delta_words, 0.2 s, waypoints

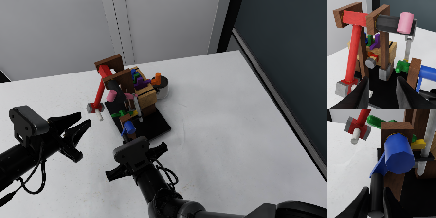R -97 512 245, -45 35 82, 87 -1 49, 14. L -206 422 264, 57 25 78, 81 1 -59, 30. Camera 646, 0 81 58, 100 0 0

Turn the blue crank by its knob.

R left 14 up 31 near 8 ccw 1 tipleft 1 close 14 L right 0 tipaway 0 open 1
